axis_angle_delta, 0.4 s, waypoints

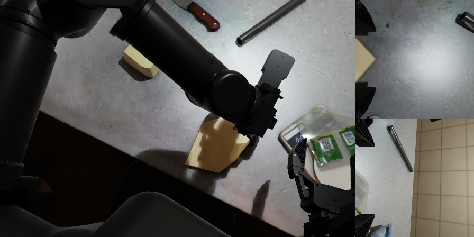R 367 -222 155, 95 15 -27, 16 -99 0, 105. L 389 -40 44, 27 -1 -96, -3 -100 0, 90. Camera 148 38 778, 19 9 -98, 44 -90 0

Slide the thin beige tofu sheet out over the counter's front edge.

left position: -0.5 -0.1 -3.2; rotation: 0.26 -0.85 -0.46 0.3; gripper: 8.9
